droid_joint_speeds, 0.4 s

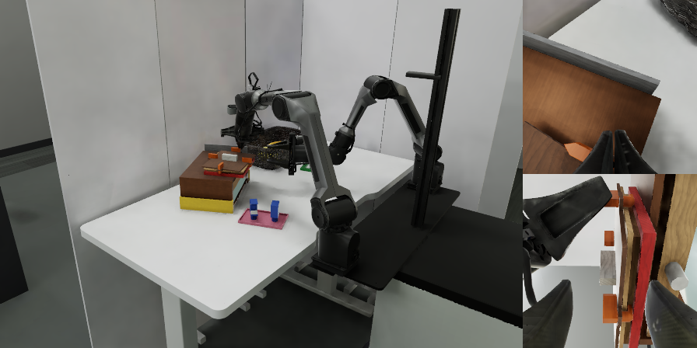R joints 46 125 -53 6 -67 88, 393 49 145, 78 62 0, 0 0 -100, 45. L joints -21 120 -103 -9 44 26, 504 75 159, 46 -34 -82, -62 -78 -2, 0. Camera -441 1112 636, 59 -71 -38, -77 -64 1

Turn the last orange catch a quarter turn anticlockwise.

[0.00, 0.00, 0.00, 0.00, 0.00, 0.00, 0.54, 0.04, 0.08, -0.15, -0.02, 0.08, 0.04, 1.00]
